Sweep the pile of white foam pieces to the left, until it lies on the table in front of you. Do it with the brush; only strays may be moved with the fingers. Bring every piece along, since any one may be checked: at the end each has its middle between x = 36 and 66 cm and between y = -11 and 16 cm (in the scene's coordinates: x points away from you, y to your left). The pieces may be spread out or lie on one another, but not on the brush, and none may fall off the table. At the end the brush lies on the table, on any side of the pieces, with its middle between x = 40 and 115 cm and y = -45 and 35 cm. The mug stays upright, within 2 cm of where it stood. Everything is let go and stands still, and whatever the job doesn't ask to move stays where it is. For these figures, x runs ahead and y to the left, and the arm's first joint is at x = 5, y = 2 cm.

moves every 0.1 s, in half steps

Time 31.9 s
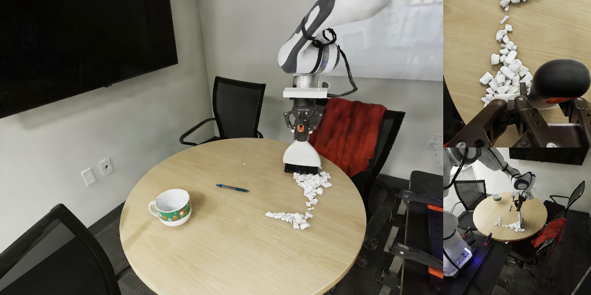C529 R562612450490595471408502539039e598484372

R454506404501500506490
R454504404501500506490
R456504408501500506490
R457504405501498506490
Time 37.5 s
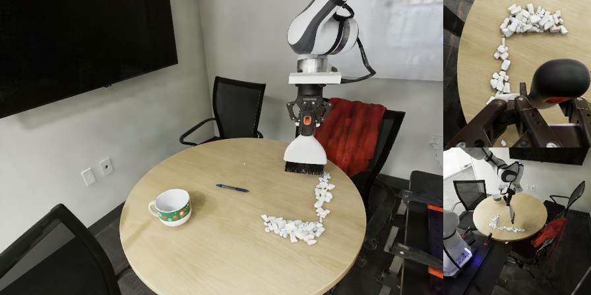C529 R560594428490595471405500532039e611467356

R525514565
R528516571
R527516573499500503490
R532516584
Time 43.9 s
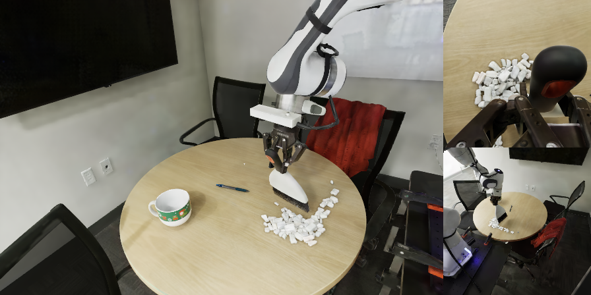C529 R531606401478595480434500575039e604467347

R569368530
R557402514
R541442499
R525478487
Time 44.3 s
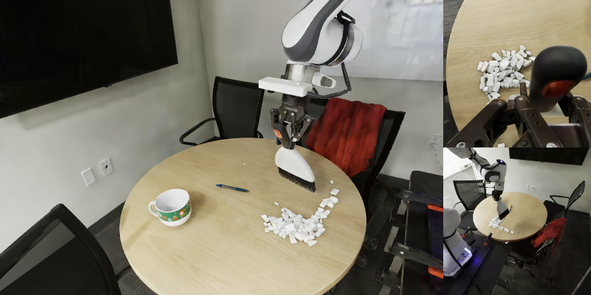C529 R536592405476595480435500576039e615462345

R518498485
R514504487
R511502491
R507500492
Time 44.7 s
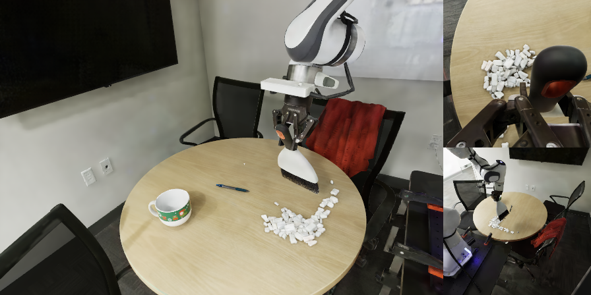C529 R538592404477595479435501576039e616461344

R505496496
R502494499
R501494502
R502496504
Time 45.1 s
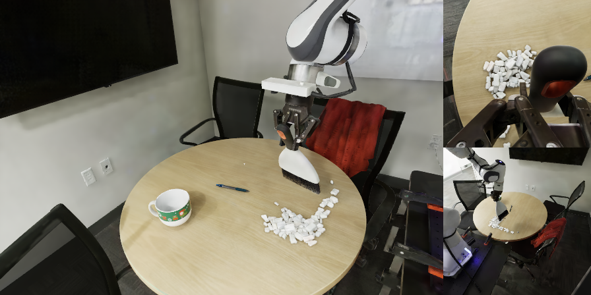C529 R538592403477595479435501576039e617461344

R500500504
R499502503
R499504503
hold
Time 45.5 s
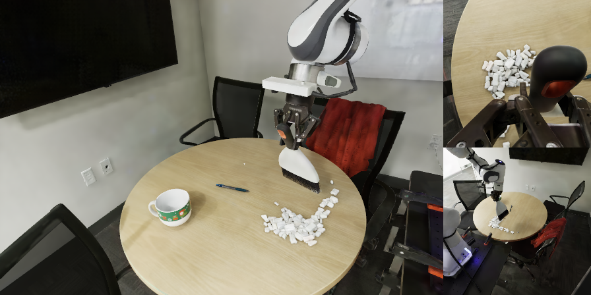C529 R539591403477595480435500576039e617460344

hold
hold
R522508519
R547512536498496501490
R568518552496494502490
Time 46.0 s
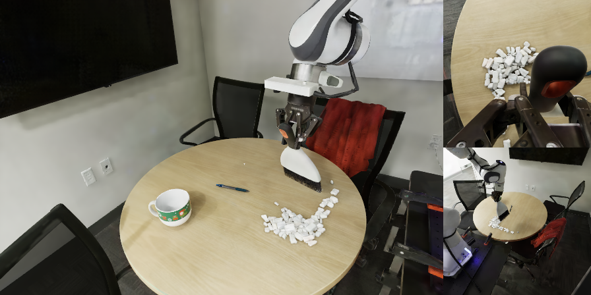C529 R542592406477595480435500576039e618460344

R560516545496492502490
R565518545495492502490
R563518542493490503490
R569522545494488505490
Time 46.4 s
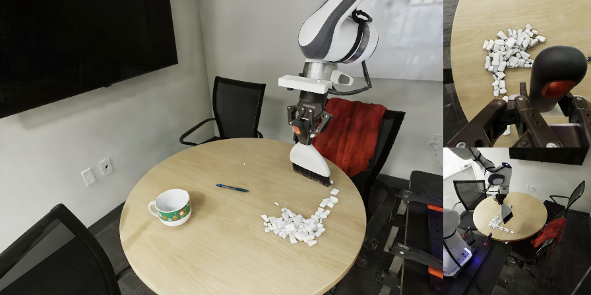C529 R551594412477595480434500575039e619461346

R554520537494490505490
R556520540492490506490
R556520540492490506490
R562520549490490507490
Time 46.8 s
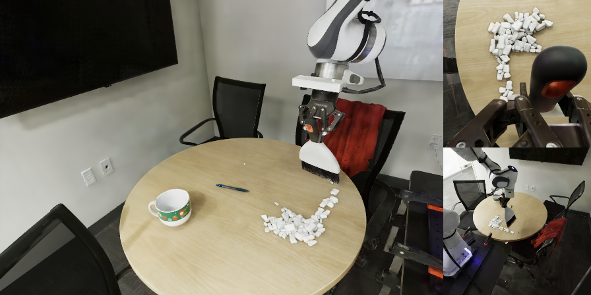C529 R563596419477595478431500572039e620461349

R544516544492492506490
R544516548491492509490
R546518552491492509490
R554522556491492509490
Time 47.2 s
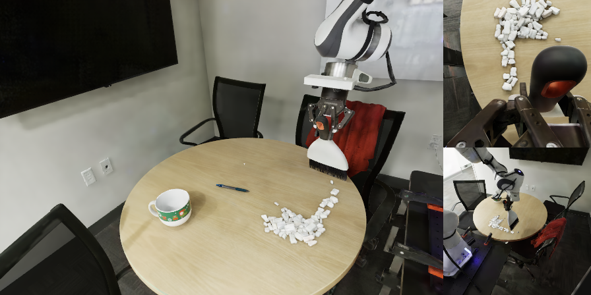C529 R573598425477594476429501570039e620462352

R542518549493492508490
R546520552493492508490
R546520554493492508490
R554522561492490510490
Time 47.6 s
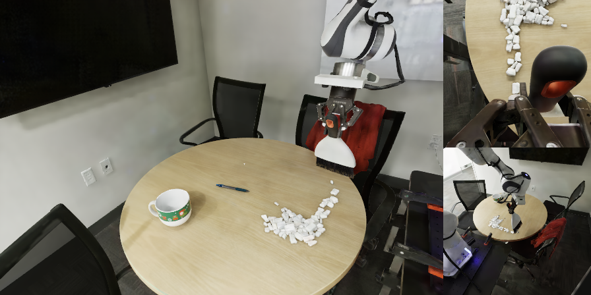C529 R581600430477594474427501568039e619464356

R541518552493492510490
R542530553490490511490
R541540552488488512490
R545550556486486513490
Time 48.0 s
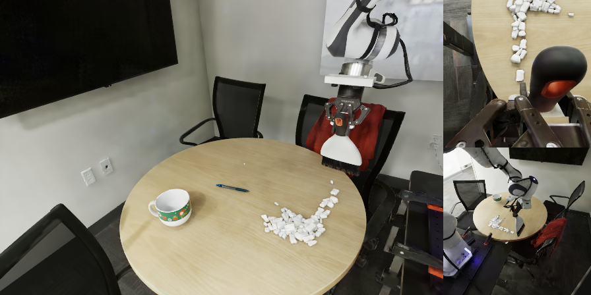C529 R591603437476592470424501565039e617468363

R540560554486488513490
R529566548489488514490
R506560532491492513490
R487550519492494510490
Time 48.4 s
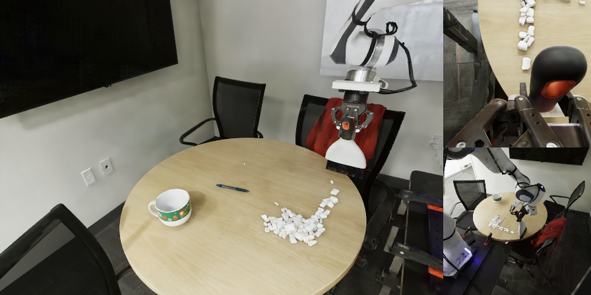C529 R599611442476591466422502562039e615474371

R462532493493496510490
R445514472496500511490
R432506452498502510490
R424504434498506510490
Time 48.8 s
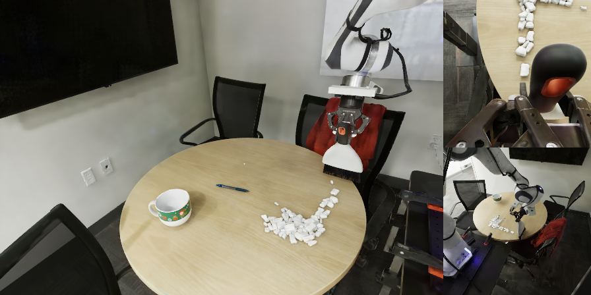C529 R594613439475590464421503561039e613475372

R430502433499506507490
R428500425499508507490
R428498421499510507490
R436498428499510507490
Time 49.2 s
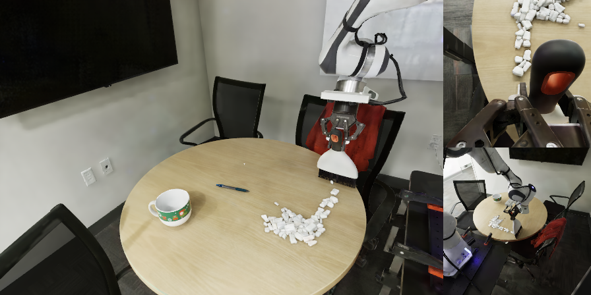C529 R586614431475590464421503562039e612473367

R435496426499510507490
R433496425499512507490
R439494433499512507490
R435494431499512507490
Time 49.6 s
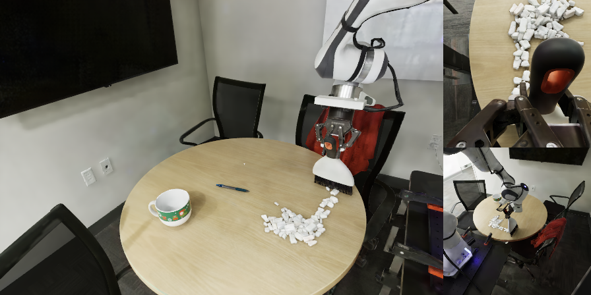C529 R578614421474590465423503564039e612470362

R432494428499512507490
R438494436501512506490
R434492433501512506490
R432492432501512506490
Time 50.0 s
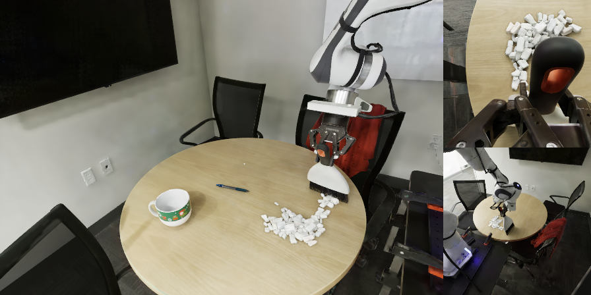C529 R568615410472590466426502567039e611467357

R438492441499512507490
R434492438498512505490
R431492437500512504490
R438494442500512504490
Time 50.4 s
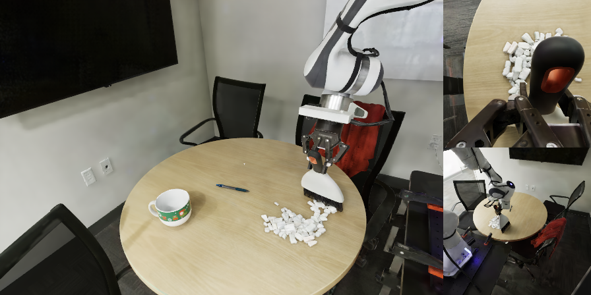C529 R559615401471590467428502569039e611466354

R433494440500512504490
R431492437500512504490
R437492445498512505490
R437492443498512505490
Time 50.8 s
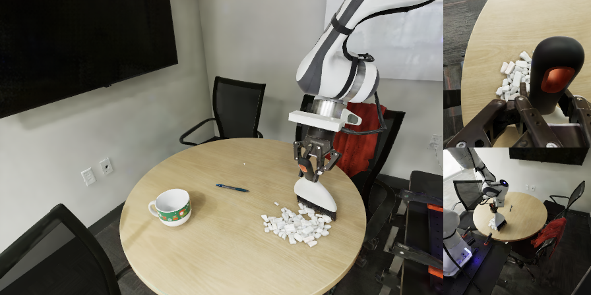C529 R550614393469590468430502572039e609465350

R435494444498512505490
R457476465500510504490
R479458483500508504490
R505424506500506504490
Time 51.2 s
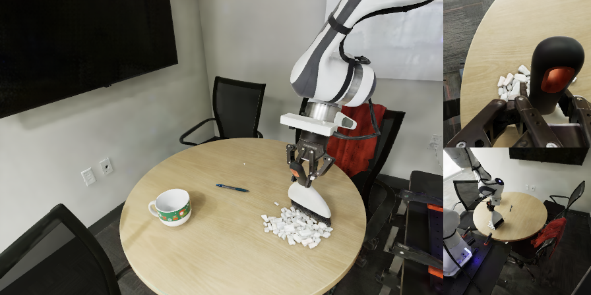C529 R544613388468590469432501573039e610464347

R523394520498504505490
R540374530
R552366531495502504490
R543398518494502505490
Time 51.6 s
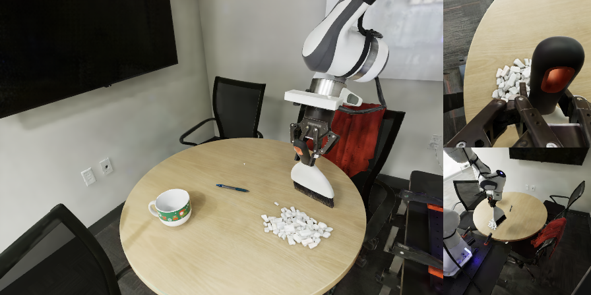C529 R548597394468590471433499574039e621459344

R529436502494502505490
R517472490495502502490
R509492485
R506500489
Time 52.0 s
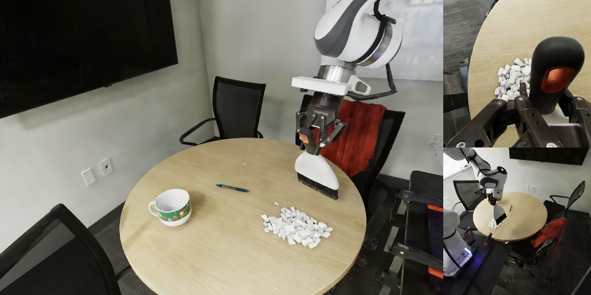C529 R551592395466589471434499575039e628457341

R503498492
R499496494
R499496498
R500494500
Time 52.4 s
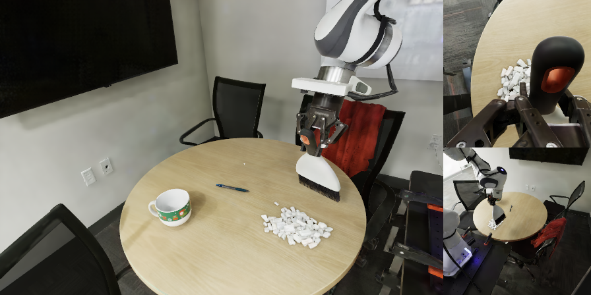C529 R551592393466589470434500575039e628457341

R499494503
R499494503
R497496503
R496498502
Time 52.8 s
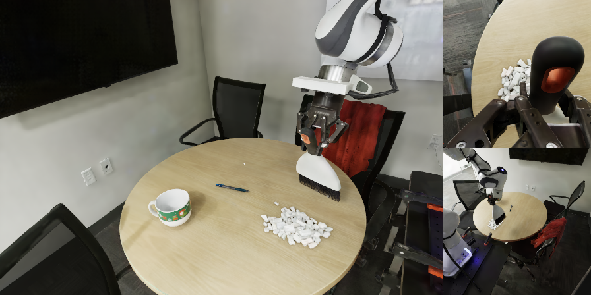C529 R551592394466589469434500575039e628457341

hold
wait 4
R507508530504504494490
R514514560508508488490
R519520584512512483490
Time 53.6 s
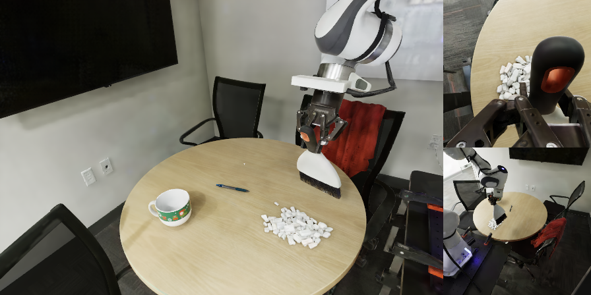C529 R552591397468590471435501576039e628458342

R519530599515514480490
R518540606517514479490
R518544606517514479490
R516550607517512479490
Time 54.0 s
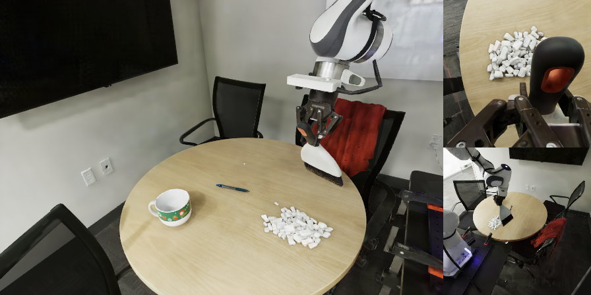C529 R555593410474594479441502580039e624459345

R516554607517512479490
R515554605515512480490
R512560604515512480490
R512564604515512480490
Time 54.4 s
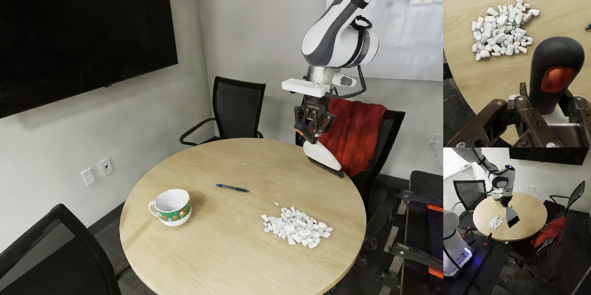C529 R558599423482597486446502584039e617463351

R513566600515510480490
R512574598513508481490
R511578596513508481490
R510578594514508483490
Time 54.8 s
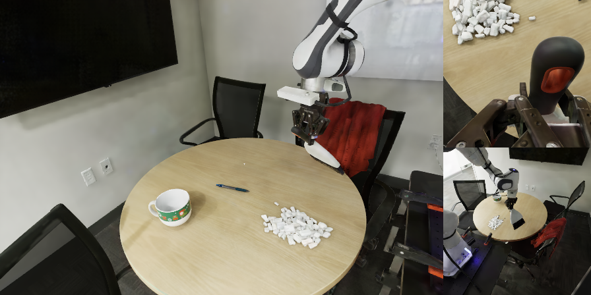C529 R561607434490599491451503587039e608469357

R511584592514508483490
R510588590512506483490
R510588585512506483490
R493592561510502489490
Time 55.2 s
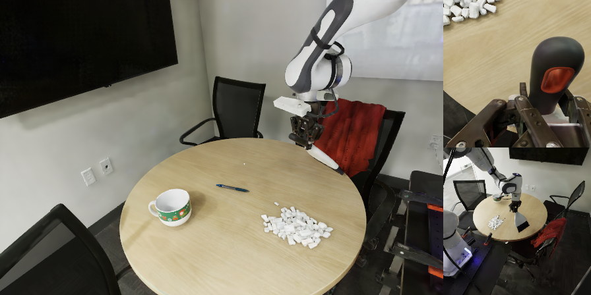C529 R563617444496600494455503589039e600477363

R476596535509500491490
R459600512507498497490
R447600500506500499490
R443600495
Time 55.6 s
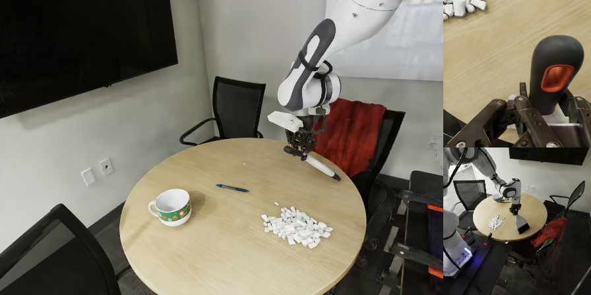C529 R559629444500600496455504589040e593485367

R442600494
R453588497
R457596498
R462596498
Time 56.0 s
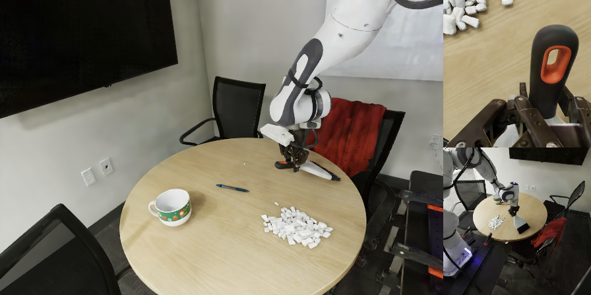C529 R552639441500600496456504589040e588492369

R470586501505502502490
R475584503506502504490
R481576507506502504490
R484568507506500504490
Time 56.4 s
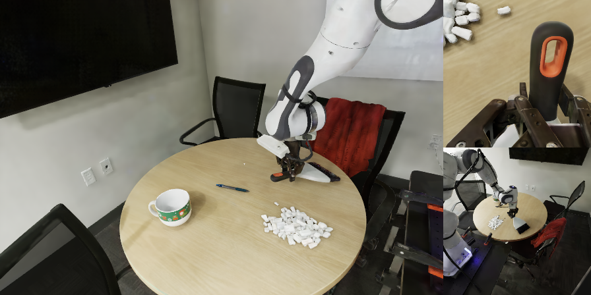C529 R549649440500600496456503590040e584498371

R486560508506500504490
R489552509506500504490
R489546509
R492542510
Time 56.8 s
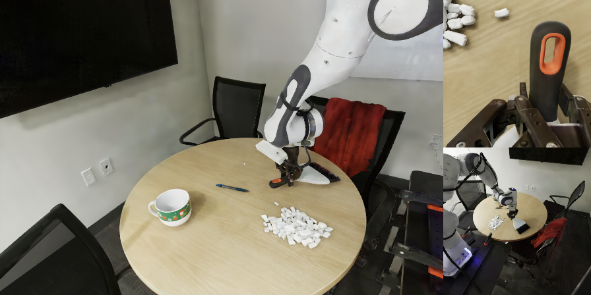C529 R548653440500600497456503590039e583502372

R492540510
R492540510
R493540510
R493536510
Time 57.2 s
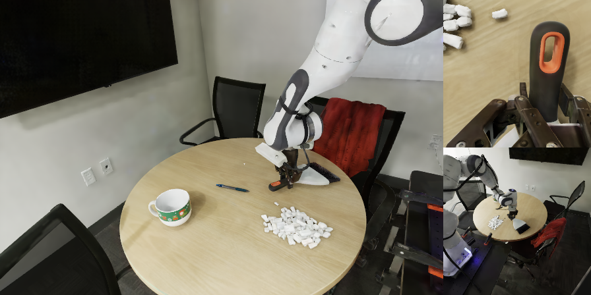C529 R547656440500600497456503590039e582504373

R493530510
R495526509
R495522509
R495520509
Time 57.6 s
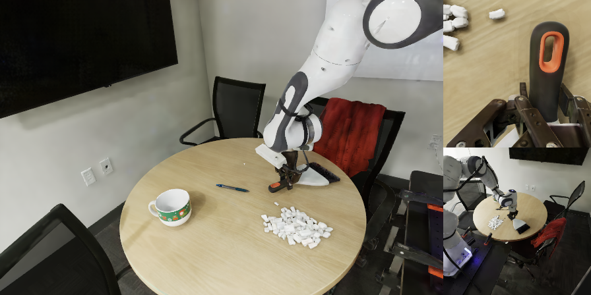C529 R547657440500600497457502590039e582505373

R497518508
R498514505
R499508503
hold
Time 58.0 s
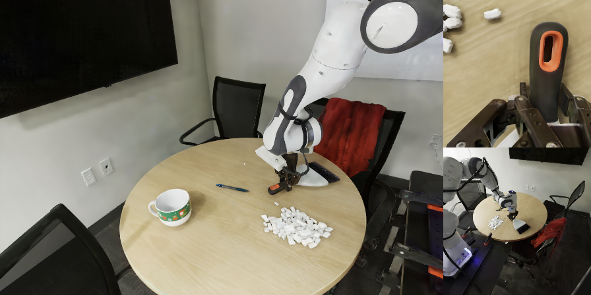C529 R547659441498600499457500590039e581507373

hold
R501502502500500500527
R500502500500500500527
R500502500499500498527
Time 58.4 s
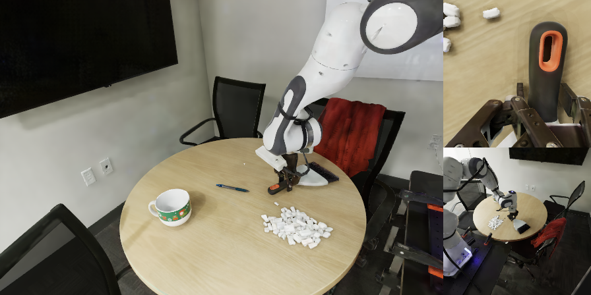C529 R547659441498600499456500590046e581507374

R502500499499500498520
R501496497497502499511
R501494497
R501494497
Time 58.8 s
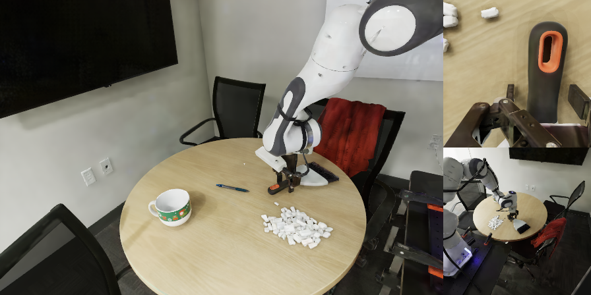C529 R546660441498600499456500590066e581508374

R503494497
R503494497
R503494497
R503494497
R503494497
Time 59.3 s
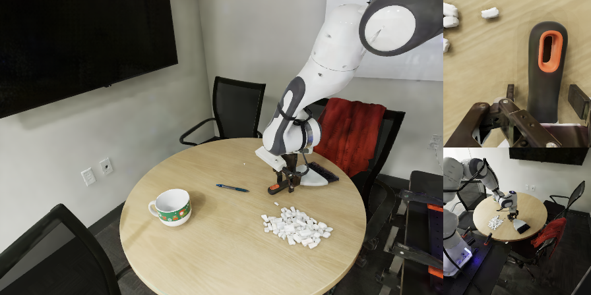C529 R547660441498600498456501590066e581508374

R501494497
R501464497500500500522
R501434497500500500522
R503392497500498500520
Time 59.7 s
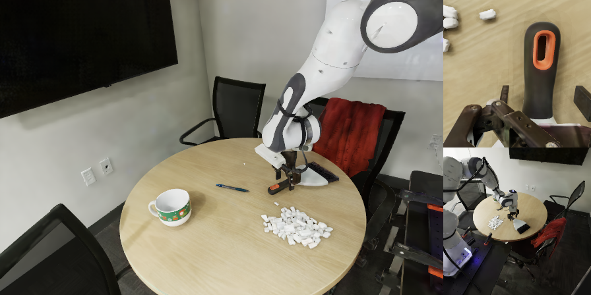C529 R546656442498600498457501590082e582505373

R507362490502498499510
R510344482
R513338476
R516384473
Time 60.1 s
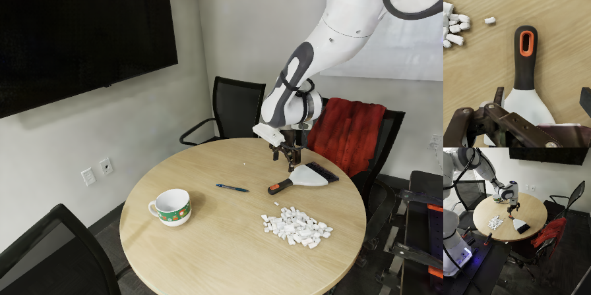C529 R544635444496600499457500590088e585493367

R519432474
R520474477
R520500482501498493500
R513506490
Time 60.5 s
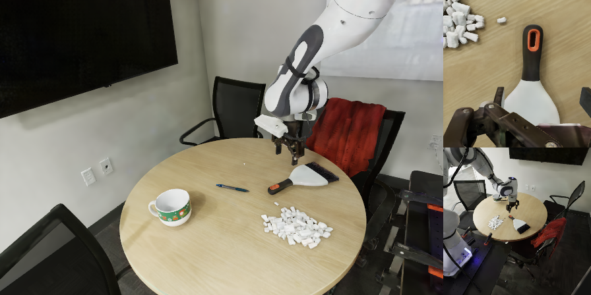C529 R547630441498600498457501590088e588487364

R503502497
R495498504
R493496510
R496496511
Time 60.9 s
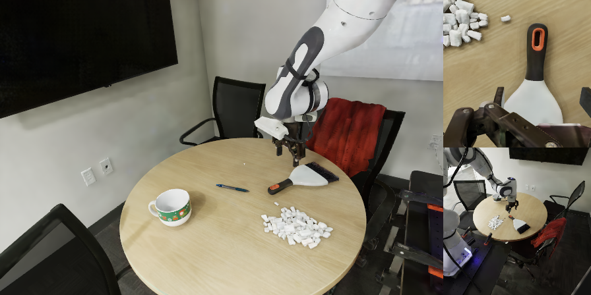C529 R547630440499600498456502590088e588487363

R495496509
R496498506
R495498504
R496500502
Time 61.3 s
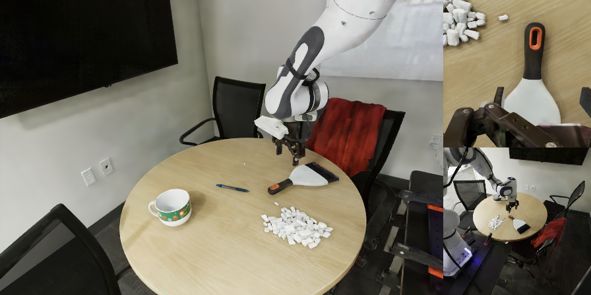C529 R547629441499600499456500590088e588487363

hold
hold
hold
hold
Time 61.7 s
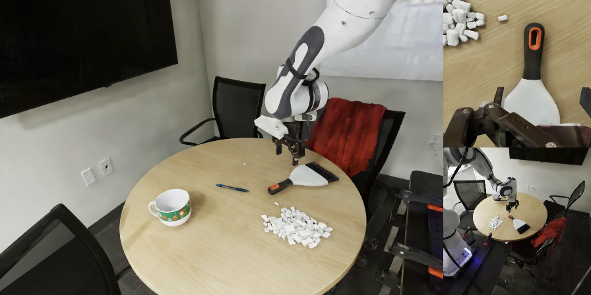C529 R547629441499600499456500590088e588487363

hold
hold
hold
hold
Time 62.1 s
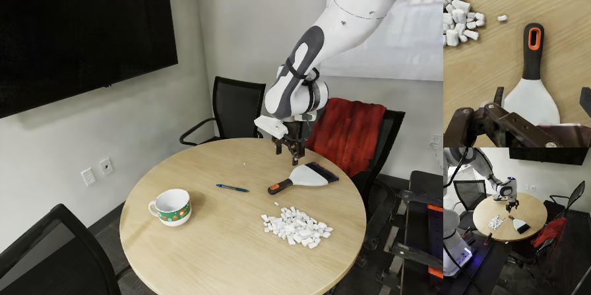C529 R547629441499600499456500590088e588487363

hold
hold
hold
hold
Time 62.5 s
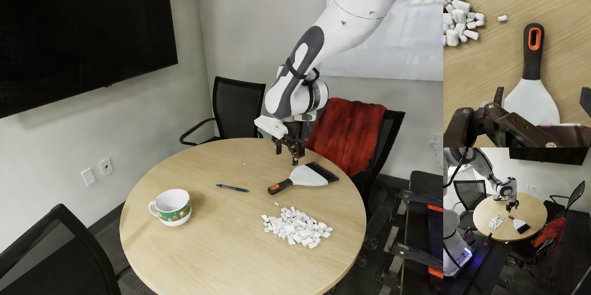C529 R547629441499600499456500590088e588487363

done
